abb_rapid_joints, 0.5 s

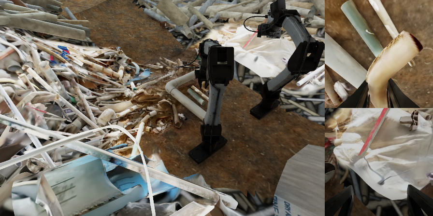R joints -33 62 75 -59 8 8, 228 -409 306, 50 -50 -71, -71 -71 0, 71. L joints -38 103 84 -69 0 0, 262 20 123, 1 -2 -100, -62 -79 1, 25. Camera -353 774 859, 57 -44 -69, -61 -79 0
T_ROB_R: MoveAbsJ [-33.3,62.4,75.0,-58.8,8.1,8.2], vmax, fine, tool0;
T_ROB_R: g_MoveTo 71.3;
T_ROB_L: MoveAbsJ [-38.3,103.3,83.7,-69.4,0.3,-0.4], vmax, fine, tool0;
T_ROB_L: g_MoveTo 25.0;

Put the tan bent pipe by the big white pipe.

T_ROB_R: g_MoveTo 72.4;
T_ROB_L: MoveAbsJ [-51.2,120.7,93.4,-62.9,-0.3,-23.0], vmax, fine, tool0;
T_ROB_L: g_MoveTo 0.0;
